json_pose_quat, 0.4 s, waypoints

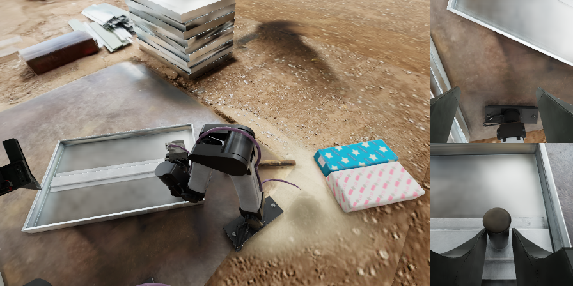R 349 -123 46, 90 -38 -21, -39 -92 -2, 29. L 274 271 316, 47 1 -88, 0 -100 -1, 87. Camera -115 9 714, 53 -35 -78, -55 -84 0
{"right": {"position": [0.349, -0.123, 0.046], "rotation": [0.119, 0.760, -0.163, 0.618], "gripper": 0.029}, "left": {"position": [0.274, 0.271, 0.316], "rotation": [0.003, -0.970, 0.003, -0.243], "gripper": 0.087}}

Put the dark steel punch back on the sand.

{"right": {"position": [0.350, -0.121, 0.056], "rotation": [0.110, 0.753, -0.170, 0.626], "gripper": 0.000}}
